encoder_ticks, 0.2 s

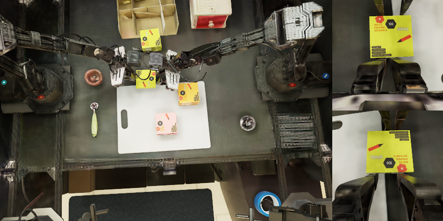R joints -4 18 25 27 12 -23, 12 27 40, -5 60 -80, 99 -5 -10, 31. L joints 12 -2 51 -49 19 58, 27 124 37, -14 -50 -85, -99 7 12, 4. Camera -312 13 1002, 20 -1 -98, -5 -100 0
1998,2252,2329,2354,2181,1782,31,2189,2021,2626,1493,2260,2708,4

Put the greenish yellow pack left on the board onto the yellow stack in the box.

1943,2190,2296,2314,2254,1763,32,2242,1960,2568,1630,2324,2602,3
